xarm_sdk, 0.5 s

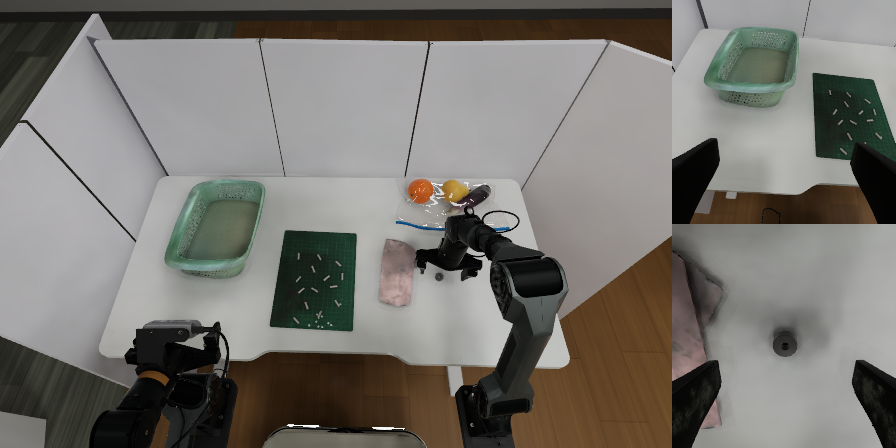R 330 -258 47, -2 0 -100, -18 -98 0, 100. L 91 300 272, 83 -2 -56, 1 -100 6, 100. Camera -131 -2 993, 54 3 -84, 3 -100 -2
right.set_servo_cartesian([330.1, -257.6, 47.2, 179.9, 1.2, -10.2])
right.set_gripper_position(850)
left.set_servo_cartesian([90.9, 299.7, 272.0, 174.0, -55.6, 5.6])
left.set_gripper_position(850)

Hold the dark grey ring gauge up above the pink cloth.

right.set_servo_cartesian([332.6, -258.3, 45.9, 179.6, 1.0, -10.2])
